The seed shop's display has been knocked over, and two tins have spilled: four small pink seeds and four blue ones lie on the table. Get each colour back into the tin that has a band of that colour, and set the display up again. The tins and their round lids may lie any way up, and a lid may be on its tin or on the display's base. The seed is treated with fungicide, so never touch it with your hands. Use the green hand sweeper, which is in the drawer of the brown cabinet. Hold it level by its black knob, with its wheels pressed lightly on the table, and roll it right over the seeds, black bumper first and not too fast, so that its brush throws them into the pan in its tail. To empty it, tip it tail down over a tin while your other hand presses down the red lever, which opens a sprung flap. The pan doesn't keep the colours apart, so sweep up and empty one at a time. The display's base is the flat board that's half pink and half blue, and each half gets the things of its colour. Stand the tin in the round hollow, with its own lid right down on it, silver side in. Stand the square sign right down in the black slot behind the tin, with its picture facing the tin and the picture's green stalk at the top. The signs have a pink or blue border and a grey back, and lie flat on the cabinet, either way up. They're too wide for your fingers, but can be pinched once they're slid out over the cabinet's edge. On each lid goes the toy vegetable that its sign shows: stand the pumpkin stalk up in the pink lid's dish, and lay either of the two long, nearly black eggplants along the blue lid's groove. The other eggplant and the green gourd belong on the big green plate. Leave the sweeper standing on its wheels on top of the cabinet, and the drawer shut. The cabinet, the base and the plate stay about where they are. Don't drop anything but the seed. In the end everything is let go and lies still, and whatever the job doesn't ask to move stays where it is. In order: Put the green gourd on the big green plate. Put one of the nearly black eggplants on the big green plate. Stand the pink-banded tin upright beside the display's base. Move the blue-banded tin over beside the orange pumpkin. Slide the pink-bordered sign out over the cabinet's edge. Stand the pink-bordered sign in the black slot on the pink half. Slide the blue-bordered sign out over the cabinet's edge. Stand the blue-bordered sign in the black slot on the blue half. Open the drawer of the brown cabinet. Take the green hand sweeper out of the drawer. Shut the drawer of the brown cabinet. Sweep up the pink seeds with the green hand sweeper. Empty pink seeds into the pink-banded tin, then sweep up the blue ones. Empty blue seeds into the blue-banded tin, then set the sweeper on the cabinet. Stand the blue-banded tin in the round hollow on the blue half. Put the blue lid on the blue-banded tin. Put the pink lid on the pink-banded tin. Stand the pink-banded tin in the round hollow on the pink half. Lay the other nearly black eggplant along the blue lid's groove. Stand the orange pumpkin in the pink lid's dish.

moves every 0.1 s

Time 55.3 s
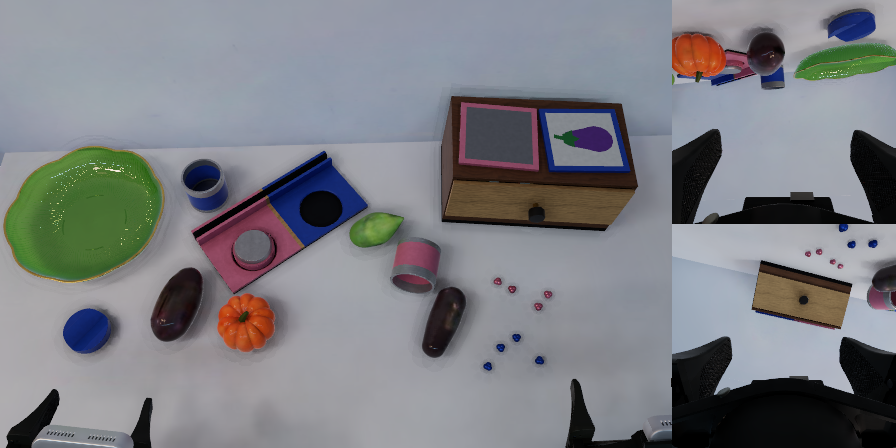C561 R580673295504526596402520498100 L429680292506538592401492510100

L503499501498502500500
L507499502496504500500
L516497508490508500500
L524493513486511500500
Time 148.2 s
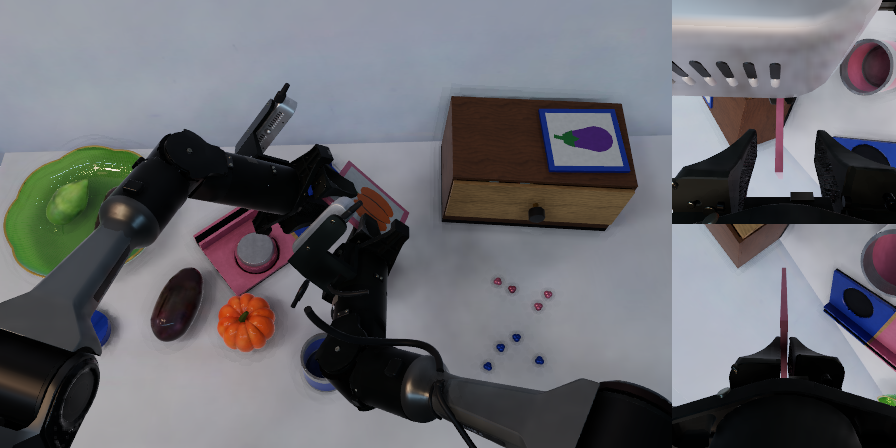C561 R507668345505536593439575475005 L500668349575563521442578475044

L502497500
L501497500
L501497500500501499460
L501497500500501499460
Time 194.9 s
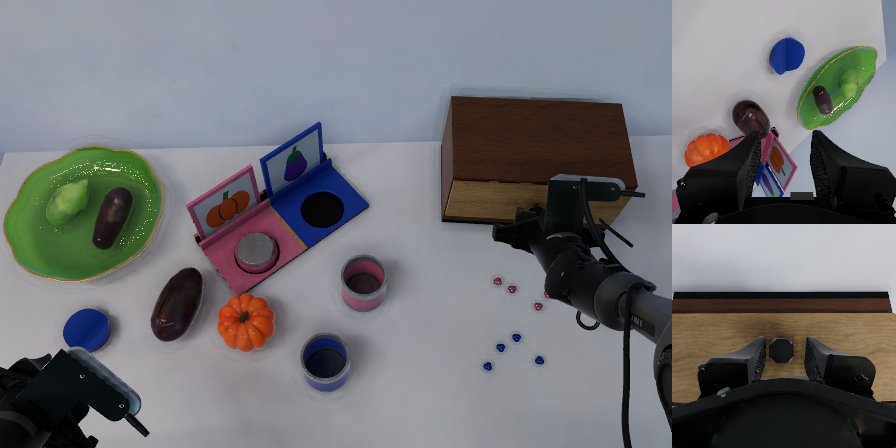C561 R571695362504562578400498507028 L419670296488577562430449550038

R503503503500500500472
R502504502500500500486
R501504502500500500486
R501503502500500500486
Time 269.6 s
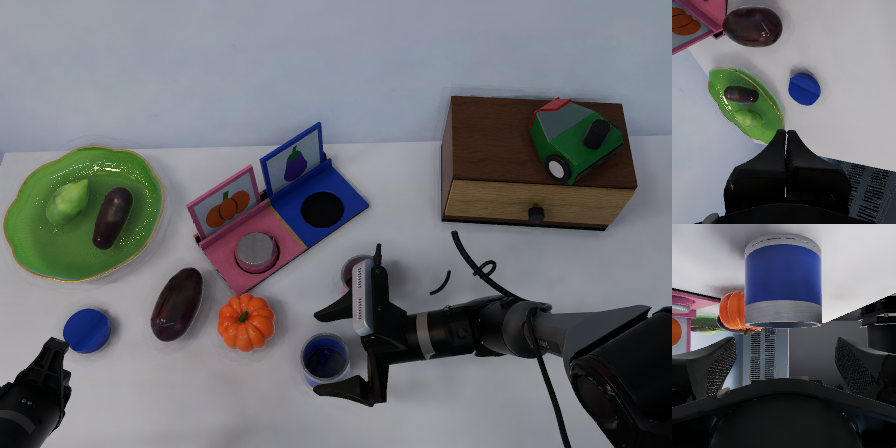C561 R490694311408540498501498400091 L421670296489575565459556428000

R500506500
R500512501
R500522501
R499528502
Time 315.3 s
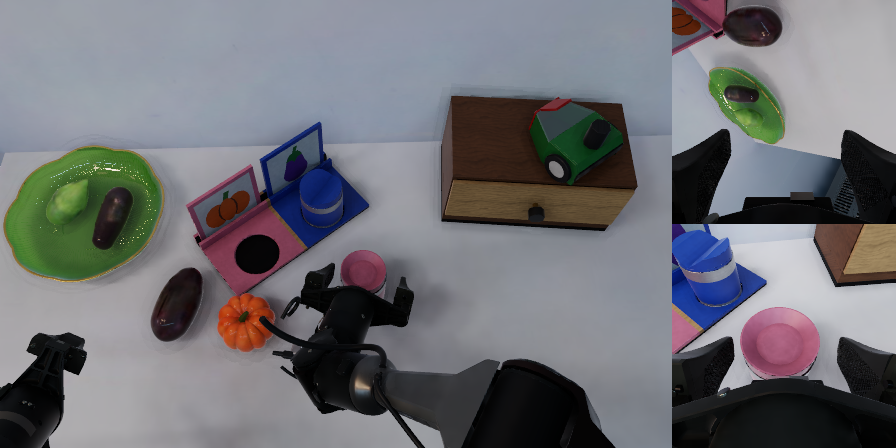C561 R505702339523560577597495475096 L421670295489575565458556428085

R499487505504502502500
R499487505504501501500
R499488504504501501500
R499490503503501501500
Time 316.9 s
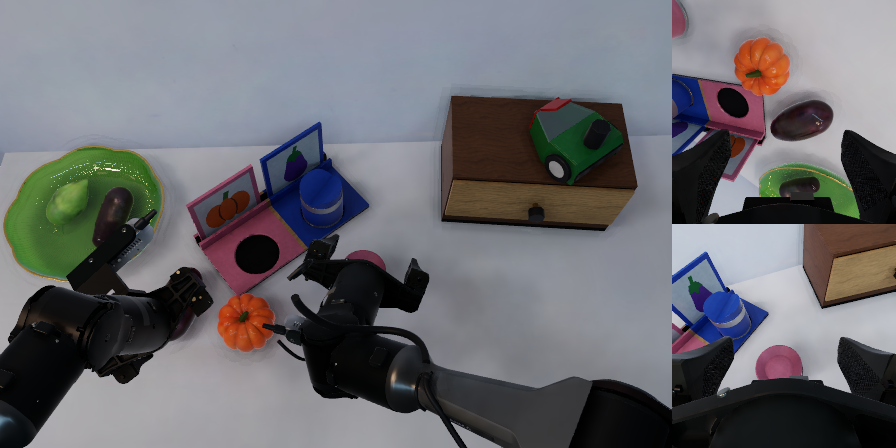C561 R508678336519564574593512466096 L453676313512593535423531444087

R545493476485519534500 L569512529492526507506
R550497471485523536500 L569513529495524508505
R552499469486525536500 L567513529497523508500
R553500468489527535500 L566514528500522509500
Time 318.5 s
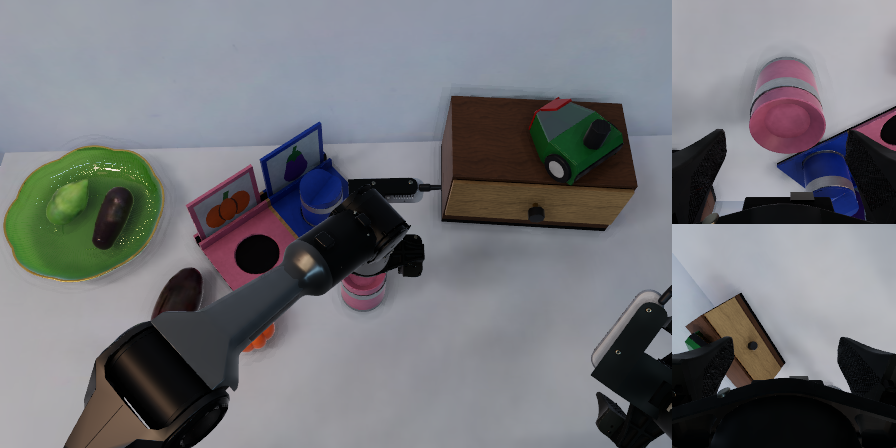C561 R580667300505578563443554438096 L506694339502597526400502499093

R511498496507512506500 L499496499
R505500500505506503500 L499496499
R502500503504503502500 L499497499
R500500505503501502500 L500497499
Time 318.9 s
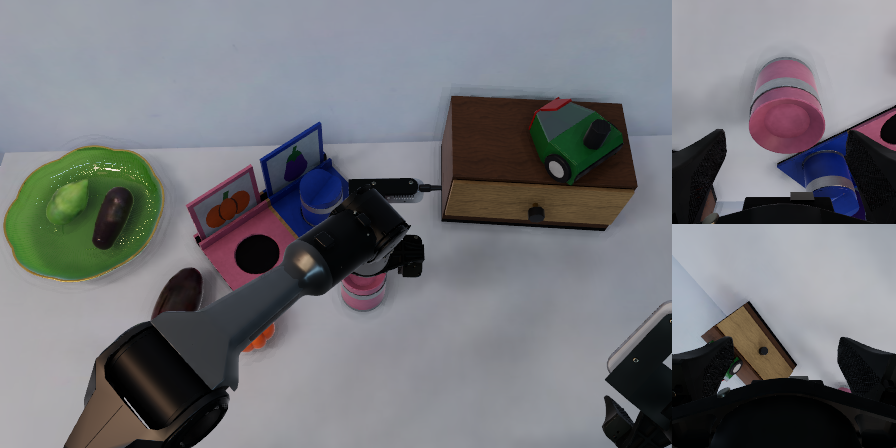C561 R582667298507576565437554444096 L506694339502597526400502500093

R499499505503501502500 L500497499
R499499505503501501500 L499498499
R499499505
R500499504
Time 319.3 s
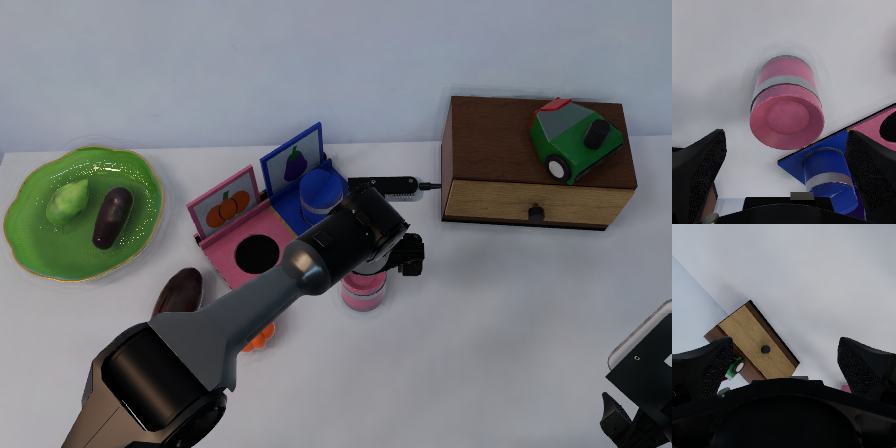C561 R582666299507575566436554445096 L506693339502597526400502500093

R500500503
hold
hold
hold
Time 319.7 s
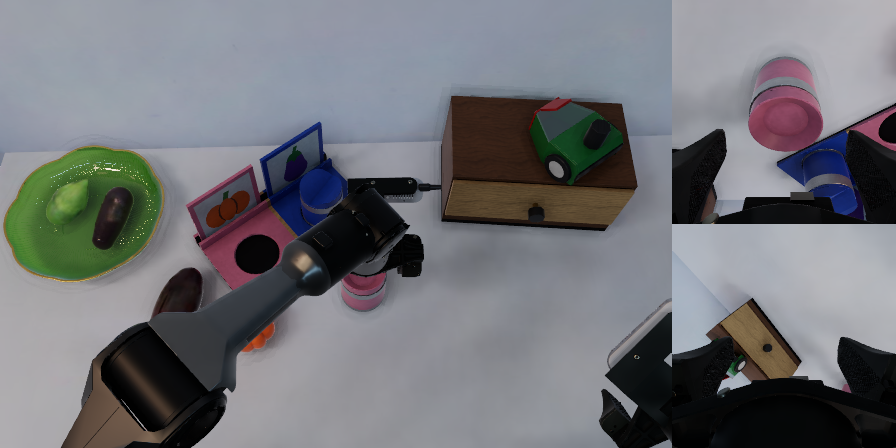C561 R582666299507574567436555446096 L506693339502597526400502500093

hold
L501505501
L501510501
L501519502
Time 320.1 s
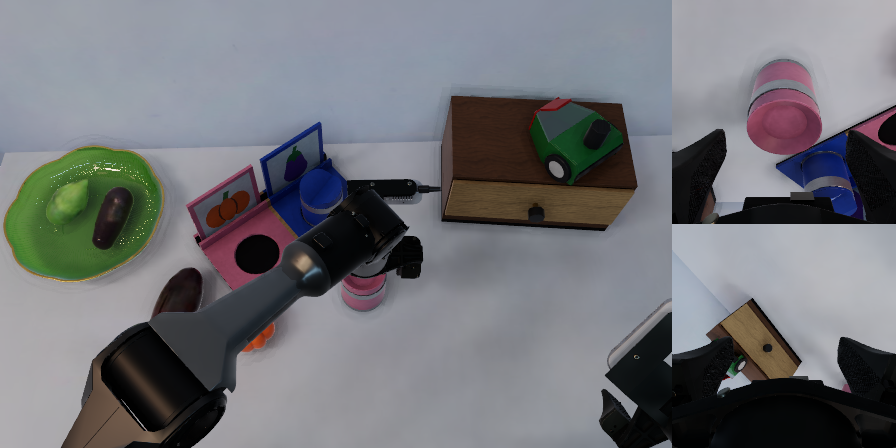C561 R582666299507574567436555446096 L505695338502597525400502500093

L502527503
L502532503
L502534503
L501528503
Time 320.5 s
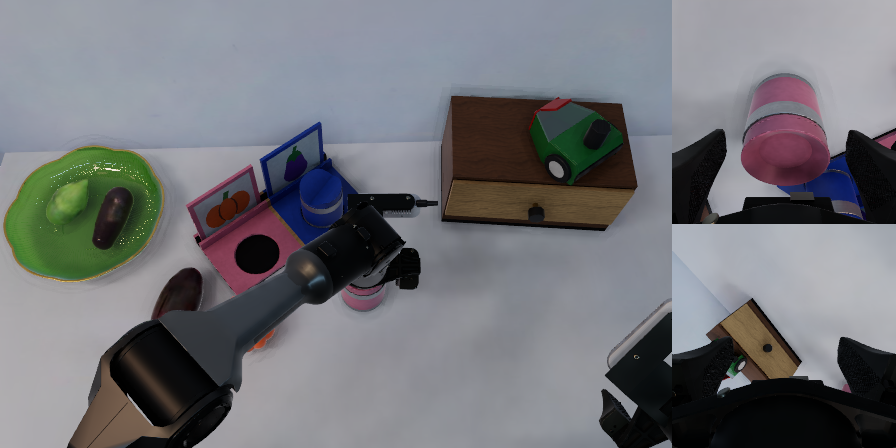C561 R582666299507574567436555446096 L505703338502597525400502501093

L501521504
L501513504
L501508503
L501506503501499501460
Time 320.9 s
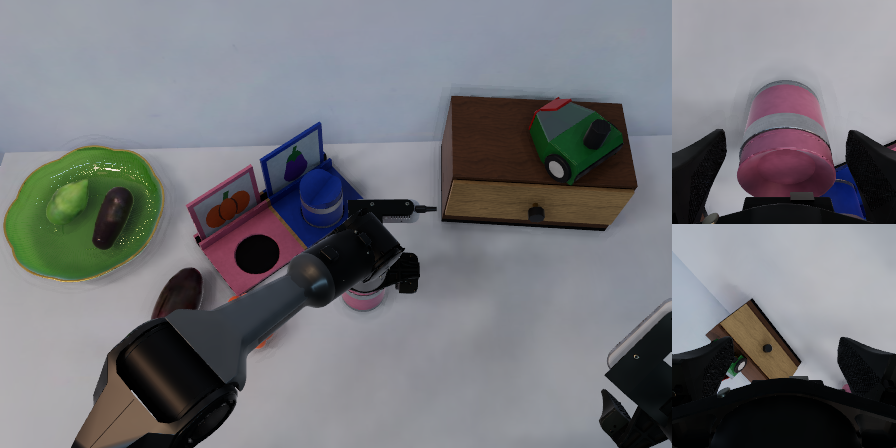C561 R582666299507574567436555446096 L506706338503597525400502501085

L500506502501499501460
L500506503501499501472
L500505503501499500485
L500505502501499500485
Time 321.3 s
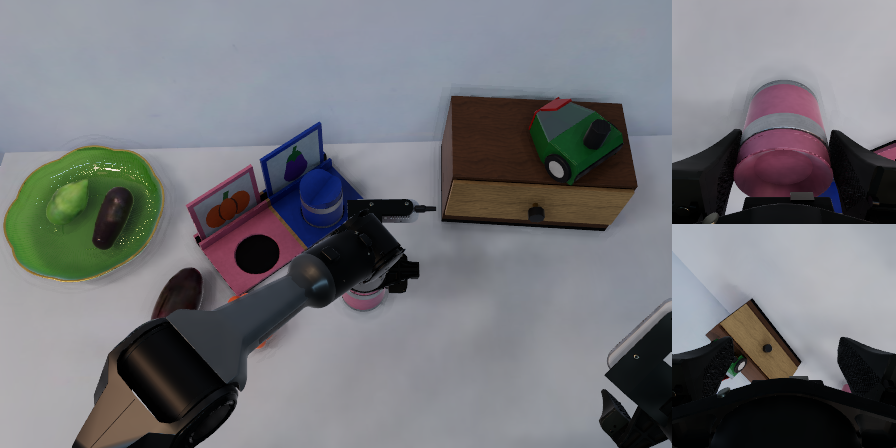C561 R582666299507574567436555446096 L505706339502597526400502500066

L501504502500499500485
L501504501
L501504501
L500504500
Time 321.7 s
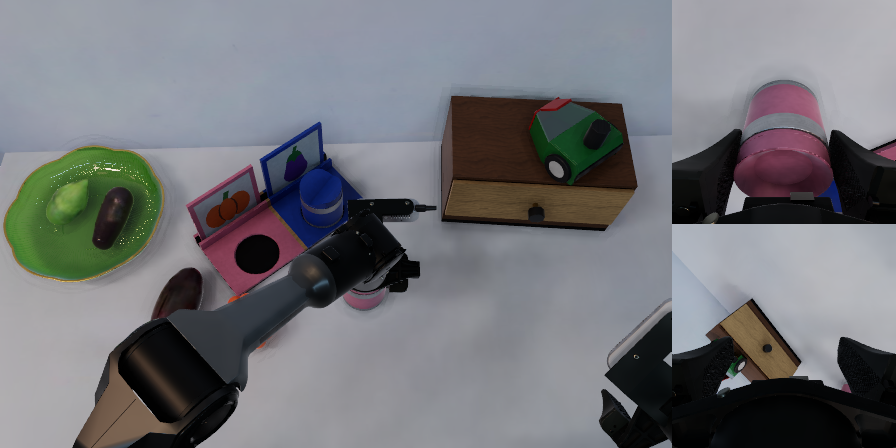C561 R582666299507574567436555446096 L506706339502597526400502500066

L500504500
L500504500
L500503500
L500503500
L500503500
L500503500
L500503500
L500503500
L500503500
L500503499
L499501499
L499499499
L499494499
L499489499
L499481498
L499473498
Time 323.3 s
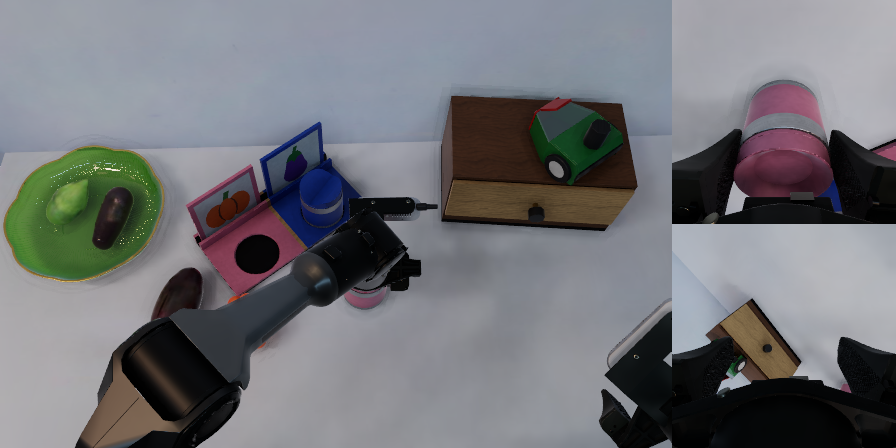C561 R582666299507574567436555446096 L506706339501597526400502499066

L498471497
L499469498
L500471499
L502472500502501497490
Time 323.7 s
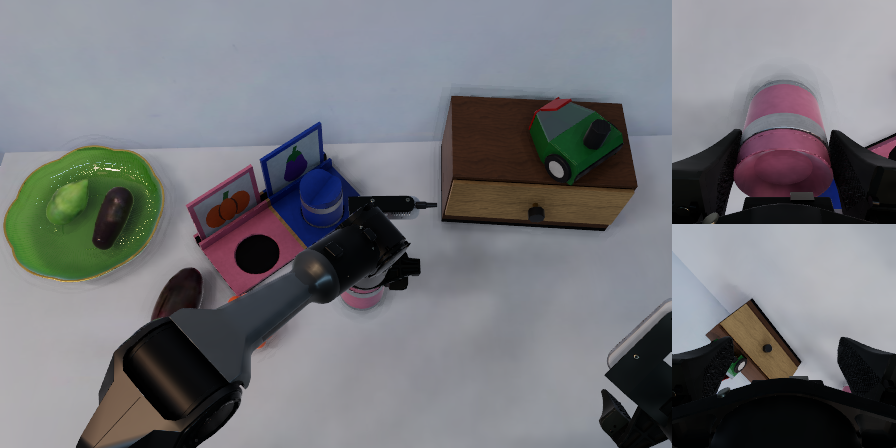C561 R582666299507574567436555446096 L505704339499597524400499498066

L502474500502501497490
L501474500502501497490
L501474500502501497490
L501474500502501497490
L494476503502500499490
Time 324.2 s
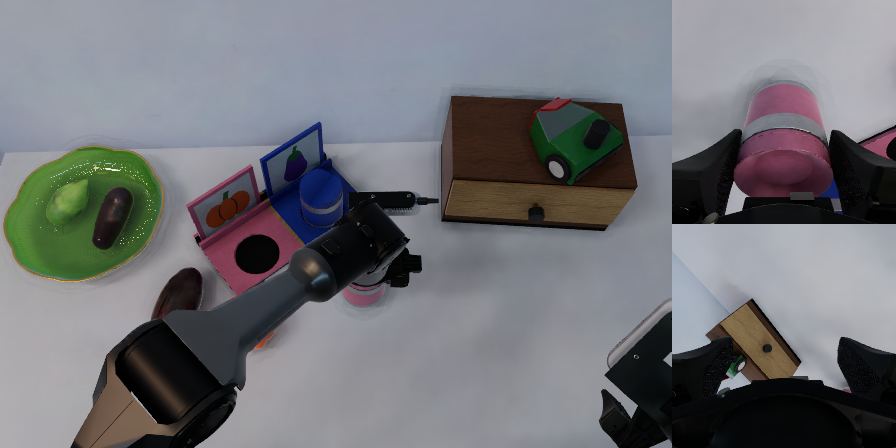C561 R582666299507574567436555446096 L505700338501597525400501499066

L486483507501499501490
L467485513500496504490
L452484518500494506490
L437486524500491506490
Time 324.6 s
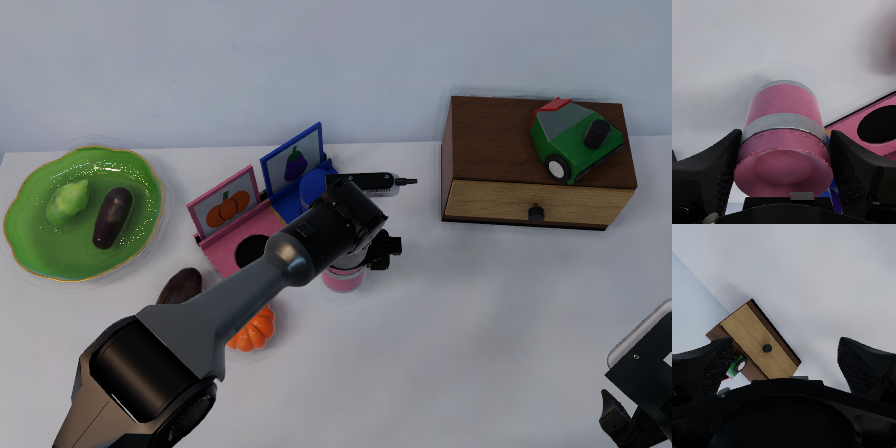C561 R582666299507574567436555446096 L496695343498597525400499494066

L428489527500489505490
L428500527500487502490
L432508527501487499490
L448516523502489497490
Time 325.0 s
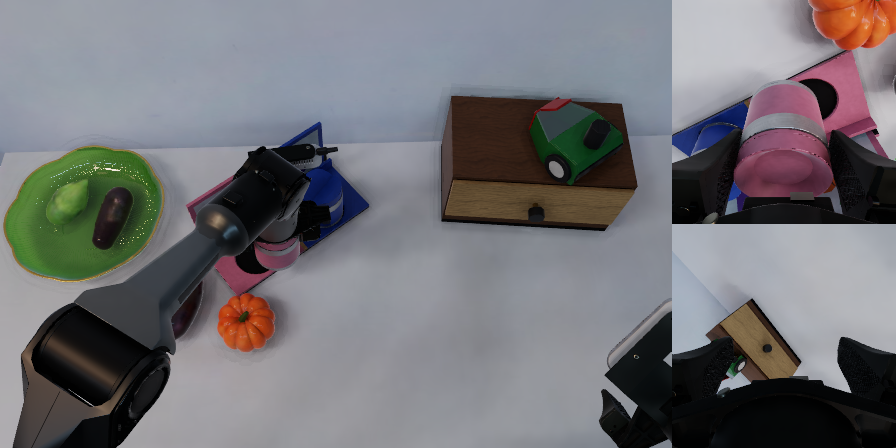C561 R582666299507574567436555446096 L472694351492597524402497479066

L463520519502492495490
L481518511502495495490
L493517506502498496490
L499512502
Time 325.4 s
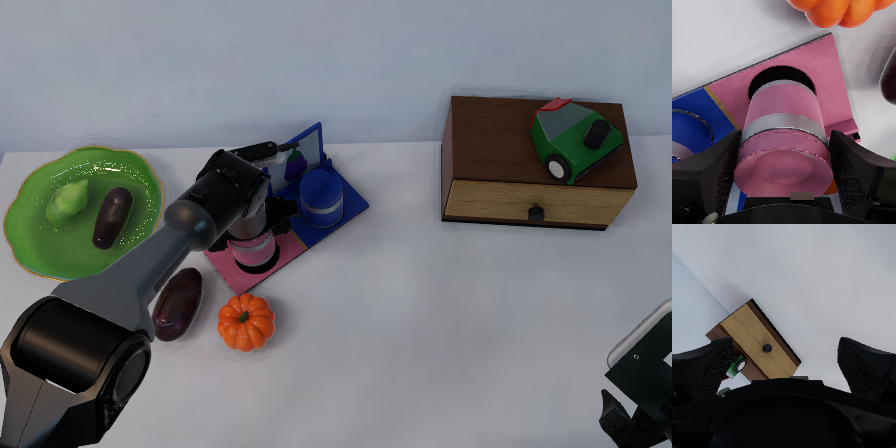C561 R582666299507574567436555446096 L464699354494597525404501473066

L502507501
L501505501
L500504501
L500504501
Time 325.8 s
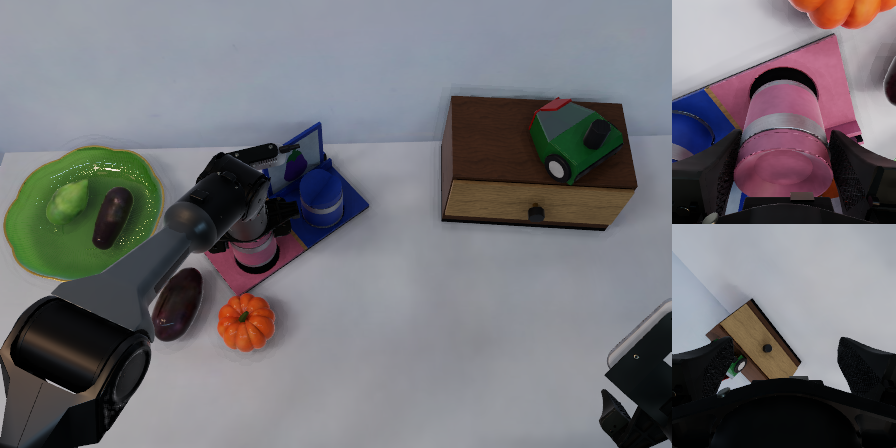C561 R582666299507574567436555446096 L465700354495596526404502473066

L500504501
L500504500
L500504500
L500503500
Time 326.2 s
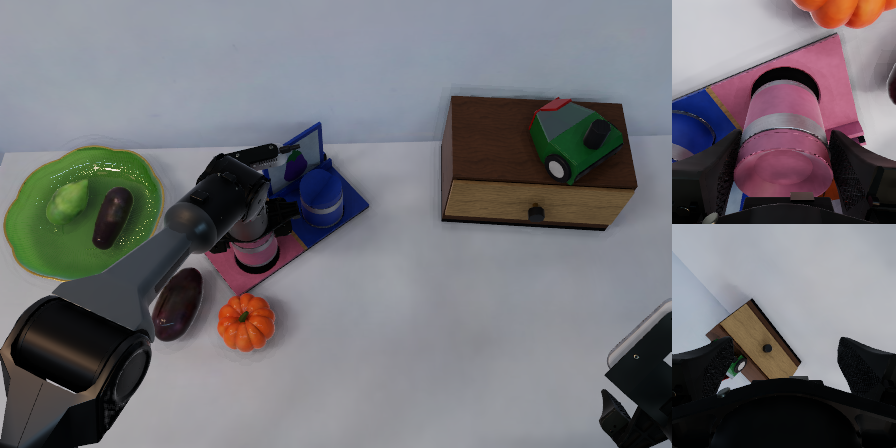C561 R582666299507574567436555446096 L465701354495596526404502474066

L500502500
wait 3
L500502499
L500504499
L500506498
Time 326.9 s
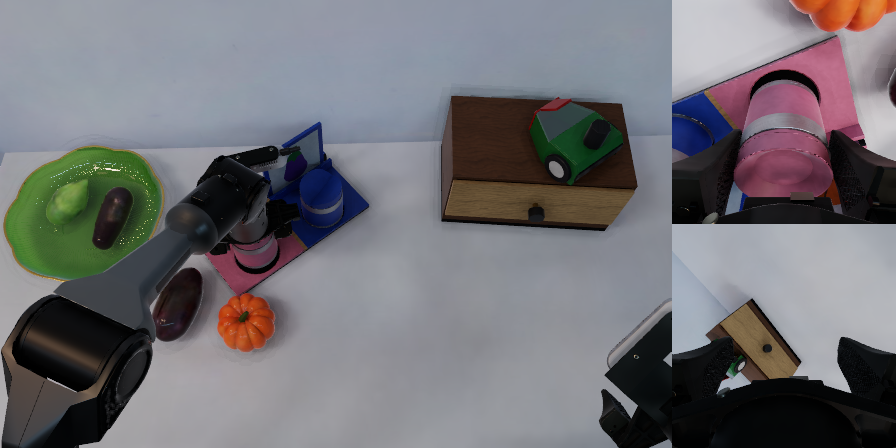C561 R582666299507574567436555446096 L465702354495596526404502474066

L500507498499501501490
L501505499
L501502499
L501502499
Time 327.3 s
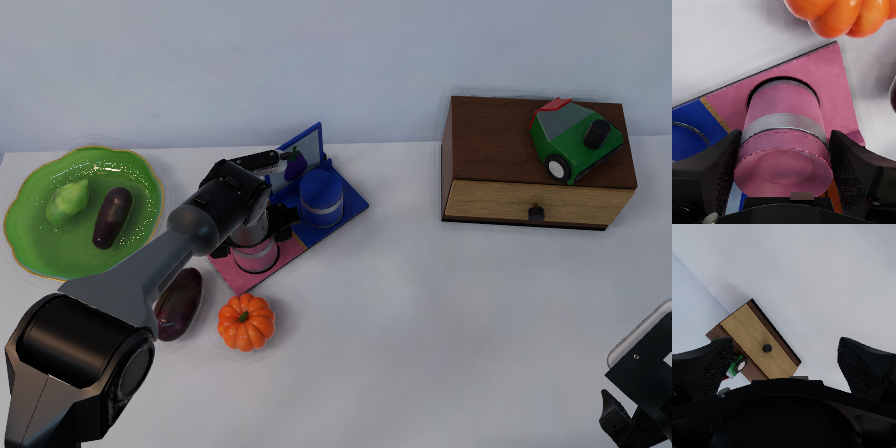C561 R582666299507574567436555446096 L465703354495597525403502474066

L501502500
L501504500
L501506500
L501507499
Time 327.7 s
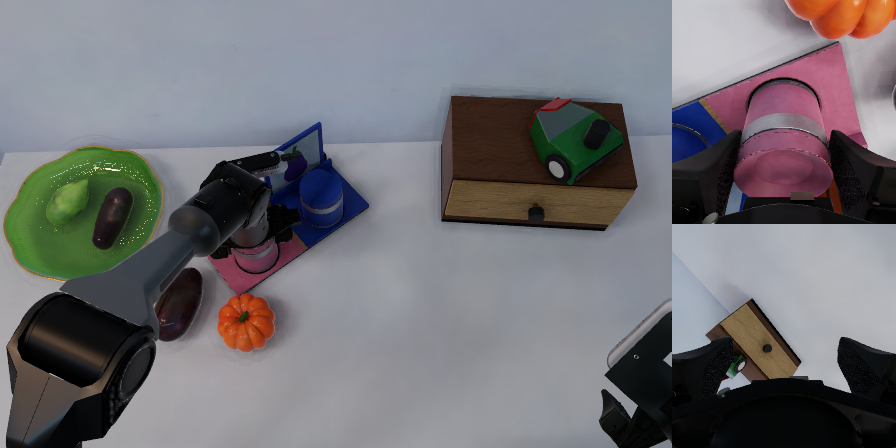C561 R582666299507574567436555446096 L465704354495597525403502474066

L501507499
L501505499
L500504499
L500504499
L500504499
L500504499
L500504499
L500504499
L500504499
L501504499
L500503499
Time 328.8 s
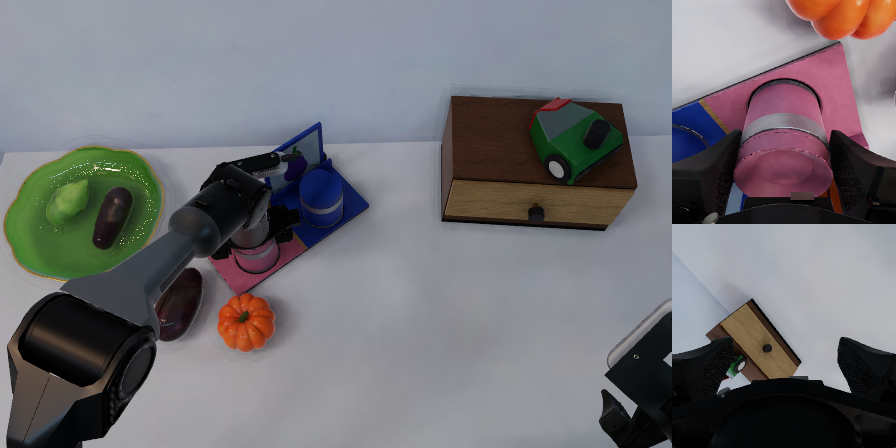C561 R582666299507574567436555446096 L465705354495597525403502474066

L500503499
L500503499
L500503499
L500503499
L500503499
L500503500
L500503500
L500503500
L500503499
L500502499
L500502500500500500534
L500502500500500500534
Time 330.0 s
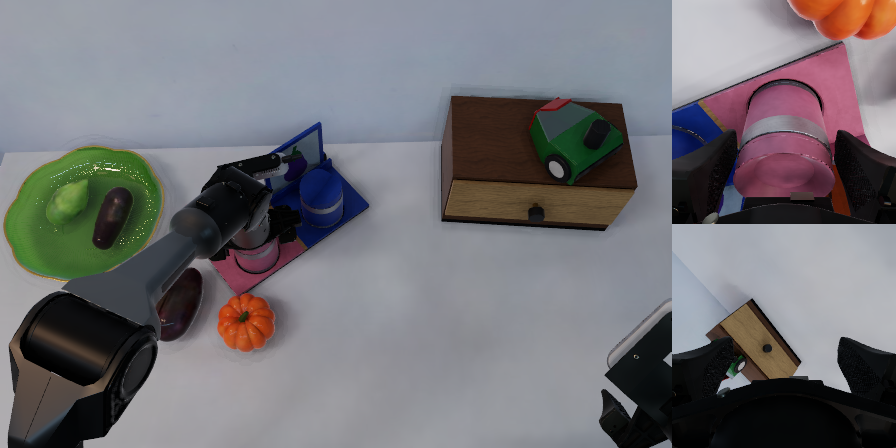C561 R582666299507574567436555446096 L465706354495597526403502474085

L499500499499499500523
L499494499500499500505
L500492499
L500493499
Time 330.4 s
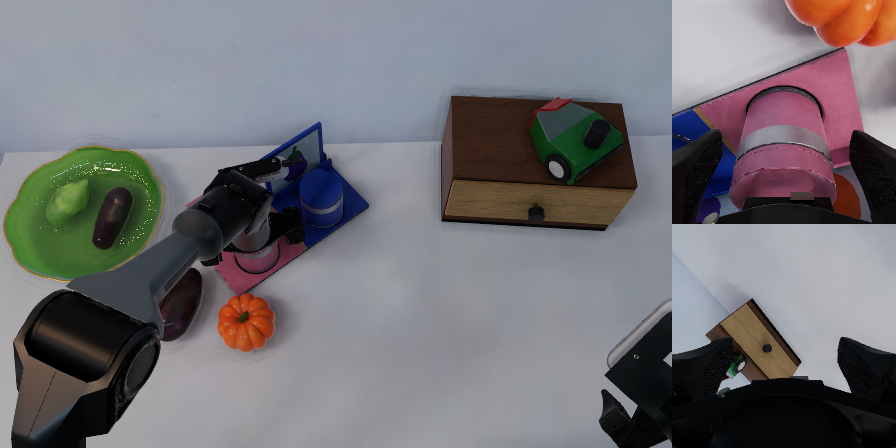C561 R582666299507574567436555446096 L465708354495597525404502474098

L500493499
L500494500
L500496501
L500498501
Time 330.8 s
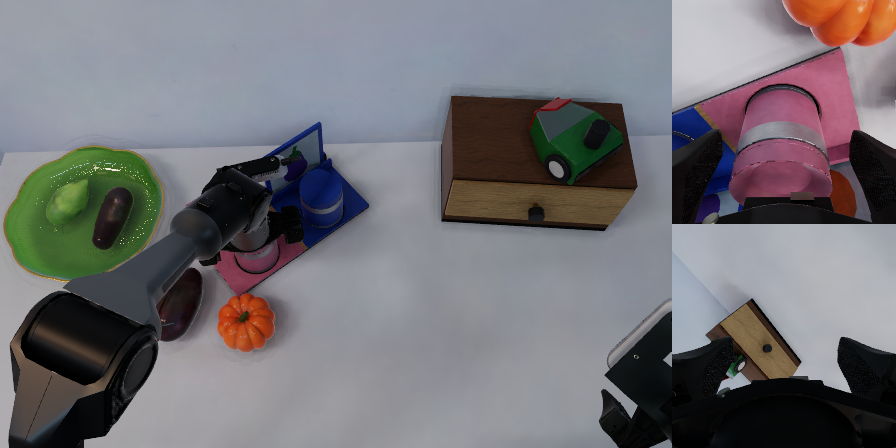C561 R582666299507574567436555446096 L465706354495597525404502473098

L500498501
L501492500
L501486499
L501478498
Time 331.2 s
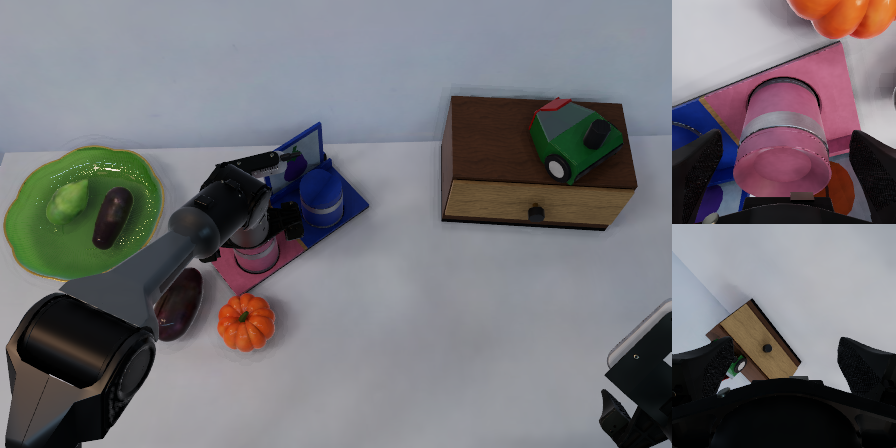C561 R582666299507574567436555446096 L465703354495596526404502473098

L501473496
L501470496
L502468495
L498472491500505495500
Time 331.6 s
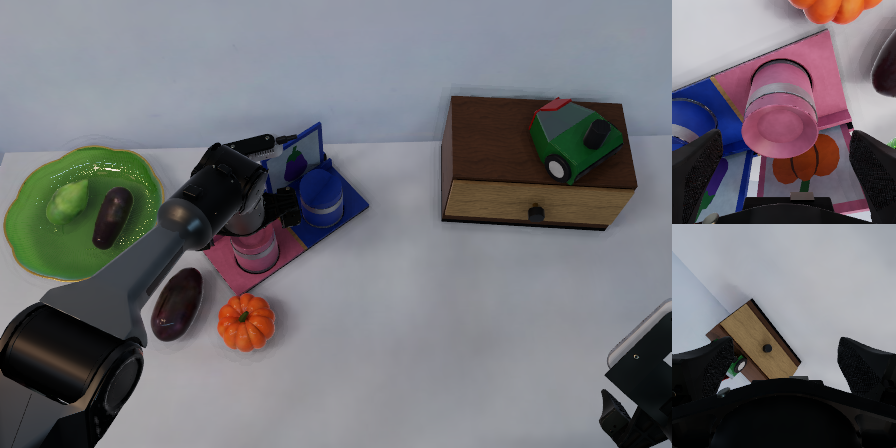C561 R582666299507574567436555446096 L465693353495596527404502473098

L495477486501508491500
L485485478502515490500
L475492475505521490500
L468500475508526495492
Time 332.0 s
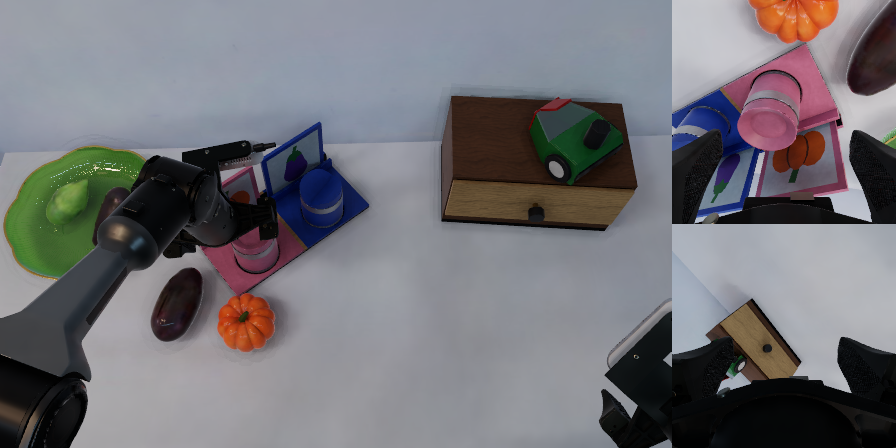C561 R582666299507574567436555446096 L459687345509595528401513490097

L466504478511528498492
L465510481513526502491
L464515483515524504494
L466520485515519504500
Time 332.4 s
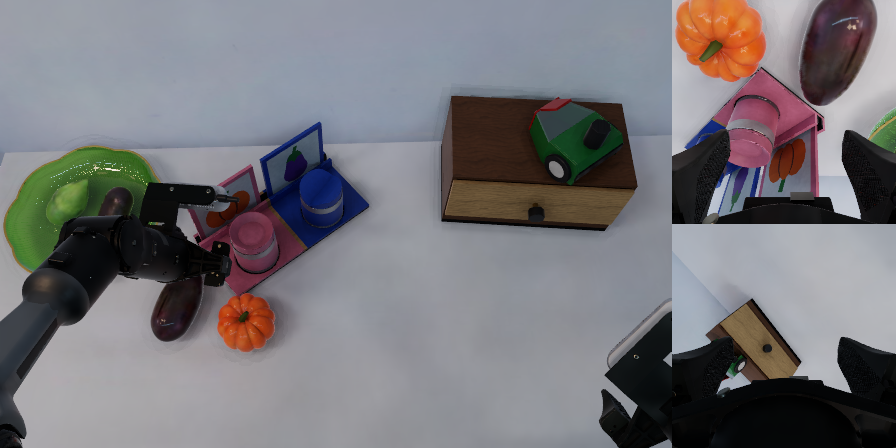C561 R582666299507574567436555446096 L447690337518592536403511520086

L468523487514515505500
L476521491511510505500
L481517494510506504500
L487512497507503503500
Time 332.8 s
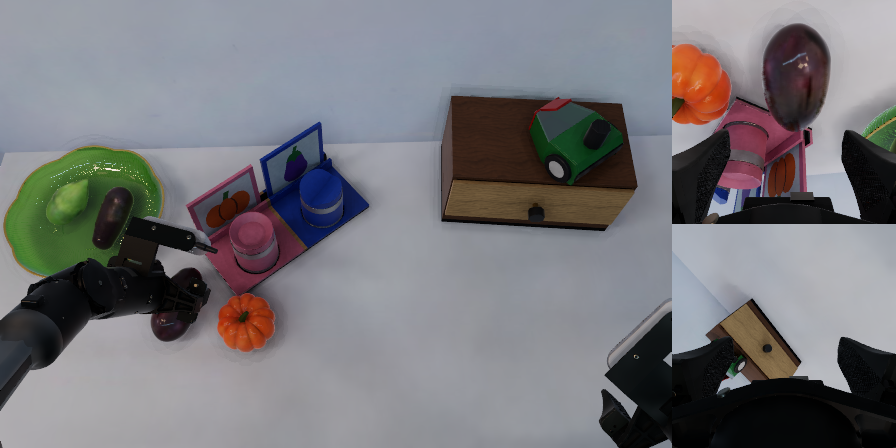C561 R582666299507574567436555446096 L440696332519588543406504533086

L490508499506501503500
L494505501503500502500
L495503501
L496502501
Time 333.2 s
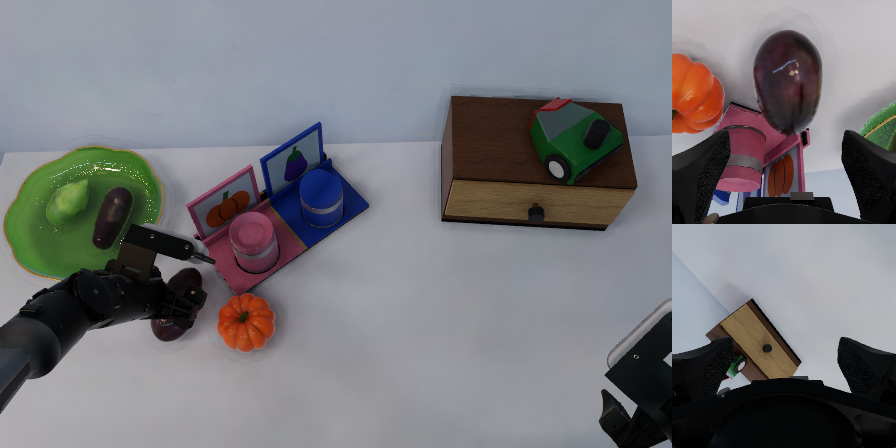C561 R582666299507574567436555446096 L439697332519587545406502535086

L496503500
L496503500
L496503500
L497502500
L498502500
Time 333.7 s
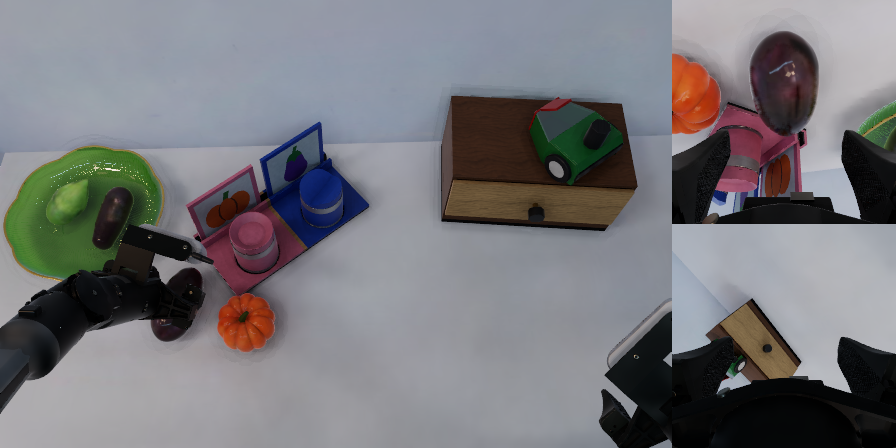C561 R582666299507574567436555446096 L439697332518587546406501534086

hold
hold
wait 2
L500505500
L500508500
